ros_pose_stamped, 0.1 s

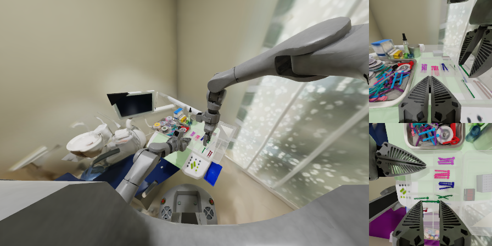R 278 -127 61, 1 0 -100, 82 -57 1, 54. L 323 -8 34, 72 -52 -47, -58 -81 1, 2. Base. Camera -222 25 586, 81 1 -59, 1 -100 0
right_pose: {position: {x: 0.2782, y: -0.1266, z: 0.0608}, orientation: {x: 0.886, y: 0.463, z: 0.003, w: 0.003}}
right_gripper: {position: 0.0539}
left_pose: {position: {x: 0.3232, y: -0.0078, z: 0.0342}, orientation: {x: 0.816, y: -0.260, z: 0.490, w: 0.161}}
left_gripper: {position: 0.0024}
base: {forward: 0.0000, left: 0.0000, turn_left: 0.000}

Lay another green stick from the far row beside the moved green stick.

right_pose: {position: {x: 0.2615, y: -0.1114, z: 0.0594}, orientation: {x: 0.884, y: 0.467, z: 0.004, w: 0.002}}
right_gripper: {position: 0.0490}
left_pose: {position: {x: 0.3233, y: -0.0077, z: 0.0344}, orientation: {x: 0.816, y: -0.260, z: 0.490, w: 0.160}}
left_gripper: {position: 0.0003}
base: {forward: -0.0002, left: 0.0001, turn_left: 0.000}
